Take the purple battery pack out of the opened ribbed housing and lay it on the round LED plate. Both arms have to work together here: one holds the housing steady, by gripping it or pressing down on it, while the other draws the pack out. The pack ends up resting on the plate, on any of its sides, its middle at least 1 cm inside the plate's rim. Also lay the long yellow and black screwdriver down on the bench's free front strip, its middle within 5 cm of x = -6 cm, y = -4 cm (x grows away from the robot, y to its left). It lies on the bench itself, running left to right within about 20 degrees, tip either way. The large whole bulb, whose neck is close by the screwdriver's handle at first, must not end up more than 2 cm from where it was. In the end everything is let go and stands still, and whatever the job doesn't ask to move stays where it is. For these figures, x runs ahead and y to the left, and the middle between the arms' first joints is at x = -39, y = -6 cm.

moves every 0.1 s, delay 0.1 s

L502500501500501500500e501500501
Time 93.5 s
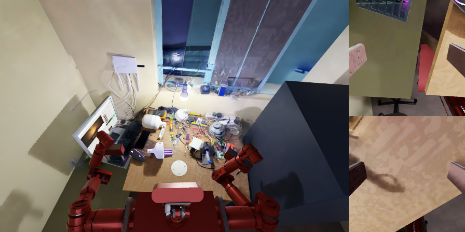C549 R610756343500600498570499429094e576731322 L404755359501600498600499502094e386729322

L508501504500505498500e503499502
L514501507500510497500e504497504
L520500510500514497500e506495507
L526500512500518496500e508493509
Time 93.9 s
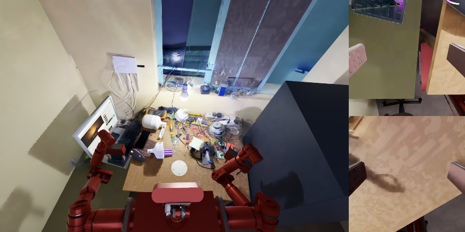C549 R610756343500600498570499429094e576731323 L407756361502600497600498491094e387728324

L531500514500521495500e510491510
L535500515501524495500e511490511
L537500515501526494500e512488511
L538499514501527494500e513487512
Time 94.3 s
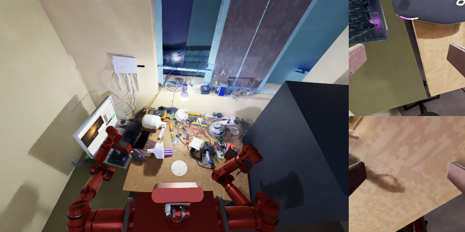C549 R610756343500600498570499429094e576731322 L420756368507600495590492457094e391723328

L540499513501527495500e514486512
L540500513502527495500e514485512
L539499512503527494500e514485511
L537499511502526494500e514484510
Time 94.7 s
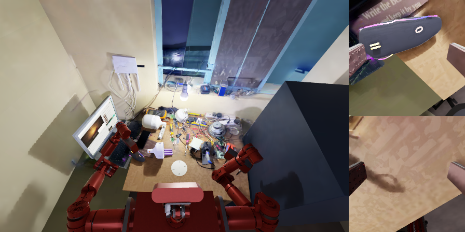C549 R610756343500600498570499429094e576731322 L436756374512599493563487424094e397717333

L535499510502524495500e514484510
L532499509503522496500e513485508
L528499509504520496500e512486507
L525499508503518496500e510487506
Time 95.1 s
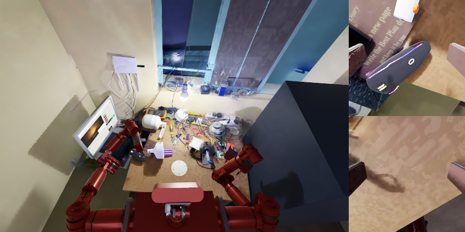C549 R610756343500600498570499429094e576731322 L450756379515599492531487406094e402710337

L521500506503515497500e510488505
L517499505503512498500e508491504
L513500504502509498500e507493503
L509499503501505498500e504496501
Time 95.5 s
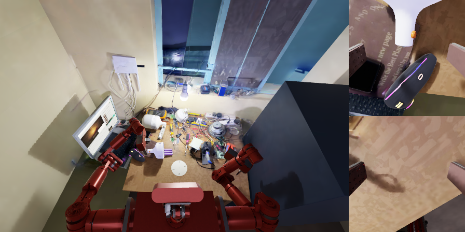C549 R610756343500600498570499429094e576731322 L457756382516598492509491401094e405705339

L504499501e503499501
L503500499
L503500499
L503500500
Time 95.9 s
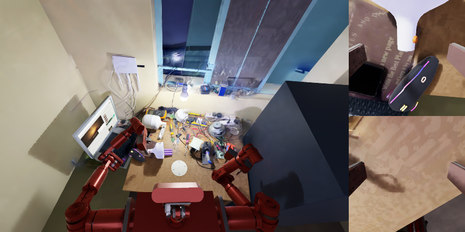C549 R610756343500600498570499429094e576731322 L458756382517598493506492401094e406705340

L502500500
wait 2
L506510500e507506498
L514529500500503500500e517518494
L515532498500504500500e518519493
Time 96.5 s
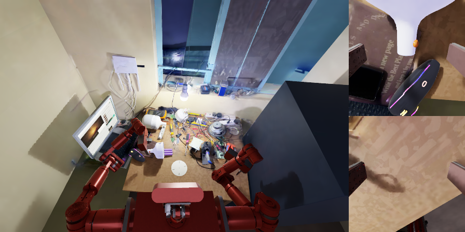C549 R610756343500600498570499429094e576731322 L460759382517598493505492400094e408706339

L507515498e509509497
L501503500
hold
hold
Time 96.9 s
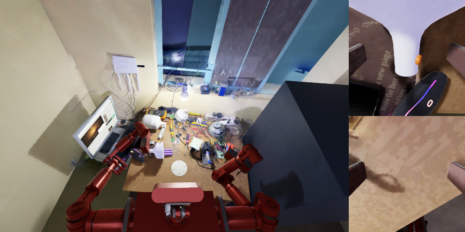C549 R610756343500600498570499429094e576731322 L463766382517598492503491400094e412711338

hold
R500500500500500500482 L500500500500500500460
R500500500500500500482 L500500500500500500460
R500500500500500500493 L500500500500500500460
L500500500500500500460
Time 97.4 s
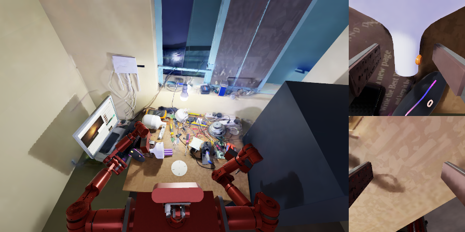C549 R610756343500600498570499429079e576731322 L463766382517598492503491400053e412711338

L500500500500500500460
L500500500500500500471
L500500500500500500474
L500500500500500500474
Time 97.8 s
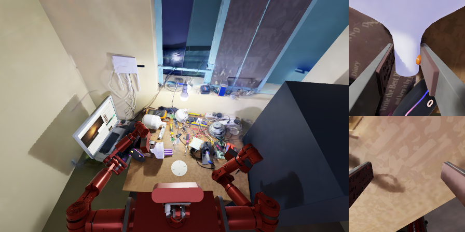C549 R610756343500600498570499429079e576731323 L463766382517598492503491400027e412711338

L500500500500500500474
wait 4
R493495503501500504500
R486490506503500507500
R477483509505500512500
R470478512507500516500
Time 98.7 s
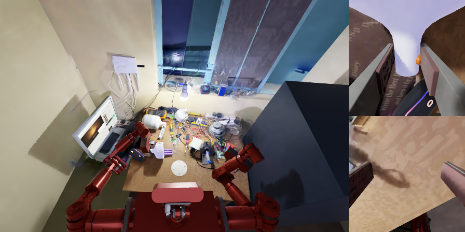C549 R605753345492600501570506429079e576728325 L463766382517598492503491400028e412711338

R468477514507500517500e490474513
R468476514507500517500e483469512
R475481510506500513500
R482487507504500509500
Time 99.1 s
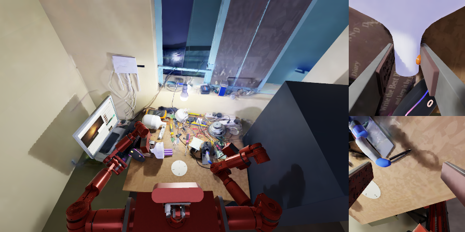C549 R592743350468594510566530431079e572718330 L463766382517598492503491400028e412711338

R491493504502500505500
R498498501
hold
hold
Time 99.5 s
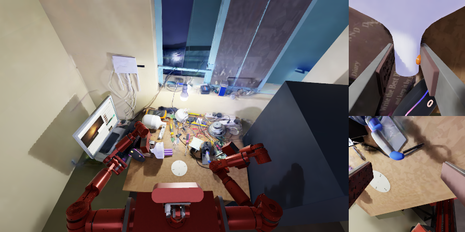C549 R589741351462592513564536432079e570714331 L463766382517598492503491400028e412711338

hold
R500500502500498499500e499500500
R502500507502494496500e499500500
R504500513505487493500e500500500
R505500521507481490500e500500500
R505500529508476488500e500500500
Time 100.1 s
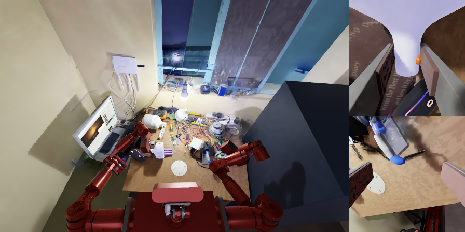C549 R589741355467594512575534443079e570714330 L463766382517598492503491400028e412711338

R501499536510471487500e500500501
R494497543512467486500e500500500
R486497548513463486500e500500500
R476498550513461487500e500500501
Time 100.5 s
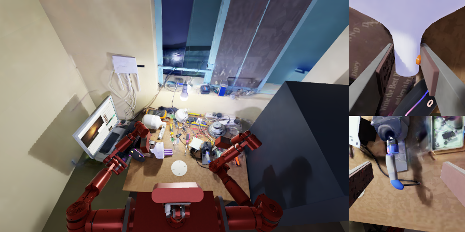C549 R588740373480597516597522490079e570714330 L463766382517598492503491400028e412711338

R463499550512459489500e500500501
R452503547512458491500e500499501
R442507541511458493500e500501500
R433512532509459496500e500500501
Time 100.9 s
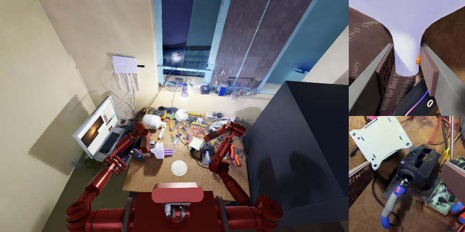C549 R570741394482596524584502554079e570714331 L463766382517598492503491400028e412711338

R428517522508460499500e500501500
R427522510506463501500e500501500
R429525500503467504500e500501500
R433527492501470506500e501500501
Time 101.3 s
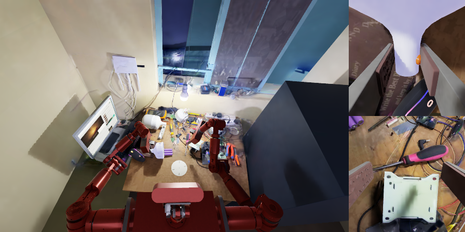C549 R538749401469593520540494592079e570715331 L463766382517598492503491400028e412711338

R440528487500475506500e501501500
R448528483499479507500e501502500
R456526481498483507500e501502500
R465523482498487507500e501502500
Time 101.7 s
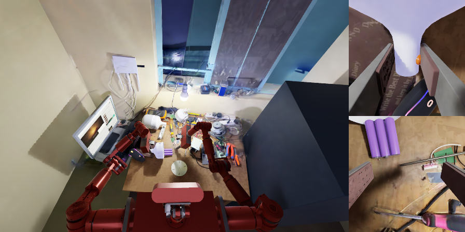C549 R512761394455589505504496600079e570715331 L463766382517598492503491400028e412711338

R472520484498490506500e501502500
R479516487498493505500e500500500
R487512490498496503500e500500500
R493506495e500500500
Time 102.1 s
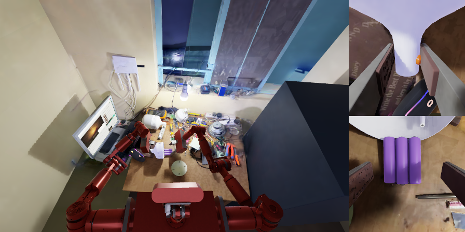C549 R501769387448585495490499599079e570715331 L463766382517598492503491400028e412711338

R497502499e500499501
hold
hold
hold
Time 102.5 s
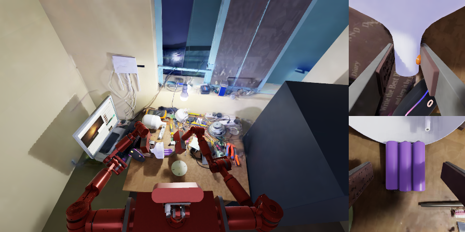C549 R500770386448585495489499599079e570715331 L463766382517598492503491400028e412711338

hold
R498504499
R495508499
R494509499
R494509499
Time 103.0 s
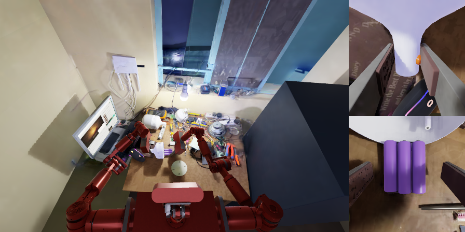C549 R499773386448585495489500599079e570716331 L463766382517598492503491400028e412711338

R495508499
R496507499
R497505500
R497503500
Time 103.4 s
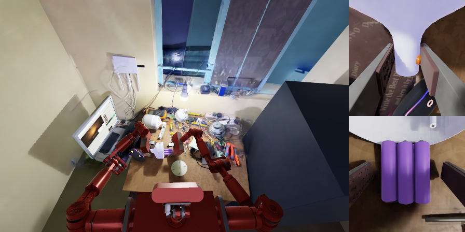C549 R497776386448585495489500599079e569715331 L463766382517598492503491400028e412711338

R498501500500500501460
R500500500500500501460
R500500500500500500460
R500501499500500500460
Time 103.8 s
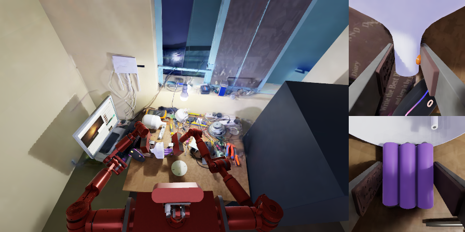C549 R496776386447585495489500599054e569715331 L463766382517598492503491400028e412711338

R500500499500500500460
R500500500500500500460
R503497499
R505494498
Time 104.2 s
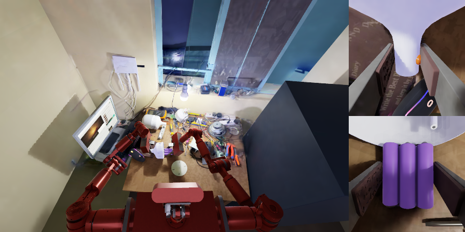C549 R497776386447585495489499599054e569716330 L463766382517598492503491400028e412711338

R509490497
R512487497
R513484486500504498490
R515481476499508496490
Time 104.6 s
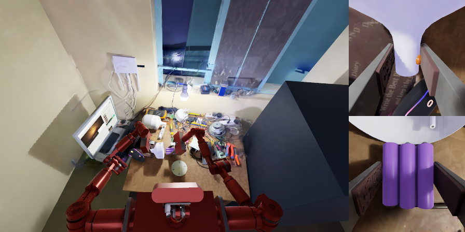C549 R501771384448585496491499600054e570720329 L463766382517598492503491400028e412711338

R516482471499508495490
R516482471500508495490
R508490484500504497490e507510496
R501499496e509502503
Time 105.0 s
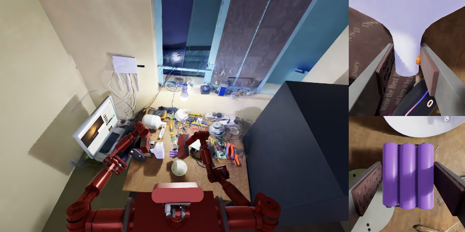C549 R507763374453588501502500600054e569729321 L463766382517598492503491400028e412711338

hold
hold
hold
R503502495500501500490 L499503499500500495490
R505505491500502500490 L498506500500500490490
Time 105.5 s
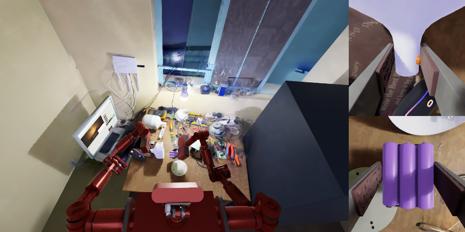C549 R508763373454589501503500600054e571730322 L464765382519598492502492400028e411712337

R506508489500502499490 L497507500499500488490
R506508489500503499490 L498507499499500488490
R505507490e512510497 L498507500500500488490
R506507490499502499490e515509499 L499507500500499488490
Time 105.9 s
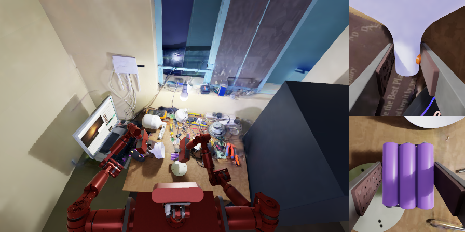C549 R510766369454589503506500600054e572735318 L463768382535593492500491400028e403718334

R507507490500502498490 L499508500500499488490
R506506490500502499490 L500508499500500488490
R506507490500503499490 L500504499500500493490
R506507490
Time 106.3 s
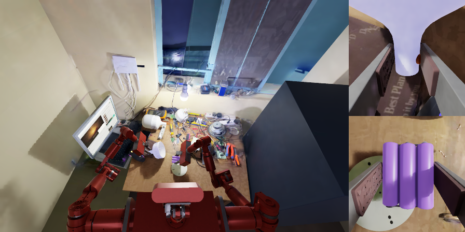C549 R513768365456590505510500600054e576739316 L463771381551586492499492400028e398725329

R506507490499502499490e514508497
R506507490499503499490e515508498
R507507490
R506507490500502499490
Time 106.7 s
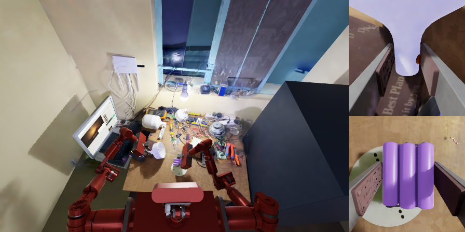C549 R515771361457590506513500599054e580743314 L463772381551585492499491400028e397725329

R505507491
R505508491
R504508493e513506497
R503507495e513504500
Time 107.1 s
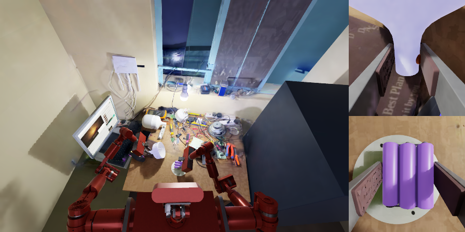C549 R518774357458590506515500599054e582746310 L463772381551585492499492400028e397725329

R503505497
R502503498
R501501499500500500515 L500500500500500500528
R500500499500500500515 L500500500500500500528
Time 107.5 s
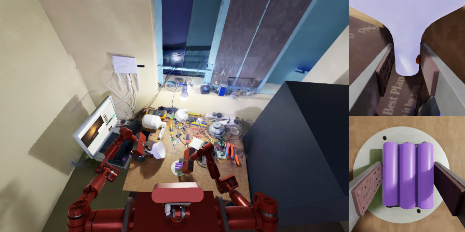C549 R519776356458591506515500599056e585747310 L463772381551585492499492400031e397725329

R499500499500500500511 L500500500500500500520
hold
hold
hold
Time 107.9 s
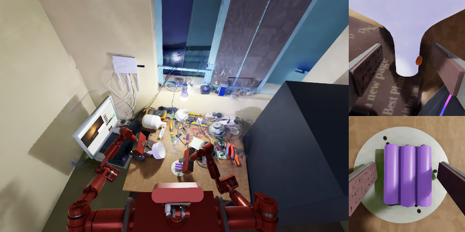C549 R519776356458591506515500599070e585747310 L463772381552585492499492400055e397725329

hold
R506488499 L494488501
R511477499 L487476503
R505476508503507503489 L486472501
R499478517505515506489e504500501 L487472498
R497479520506517506495e503501500 L489475497
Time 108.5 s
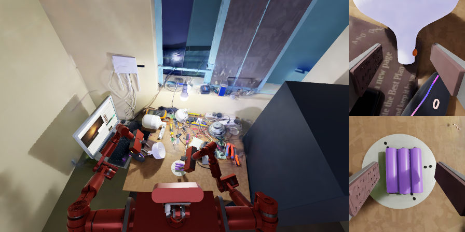C549 R521768356456590510519499598064e585746312 L459763382552585492499492400055e395722330

R498479520506516506500 L490478497
R497479519506516506500 L490480497
R497479519506517506500 L491480497
R498488511503509503500 L495488498
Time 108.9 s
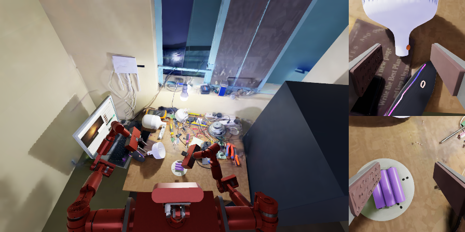C549 R520758366453582532548494588061e585746311 L454752380552585492499492400055e391718331

R500498502e503499503 L498497500
R500500500
hold
hold
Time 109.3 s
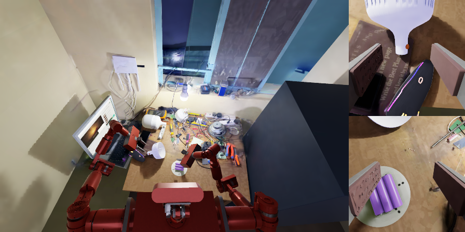C549 R519756368453581535552493585060e585746311 L453750380552585493499492400055e391716332

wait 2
R499500503500501501500e500500500
R495501510500504502500e498498502
R490502520499507502500e496495505
R486503530499510503500e494492508
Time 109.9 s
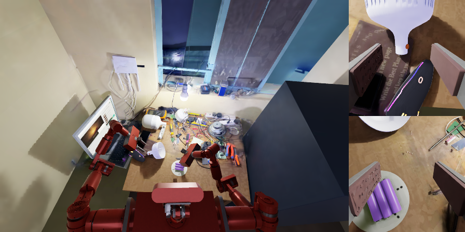C549 R518757371453580537556495583060e584745312 L453750380552585493499492400055e391716332

R484505538500513504500e493491509
R483507544500515504500e492489510
R483508548501516504500e491487512
R485510550503516504500e490487511
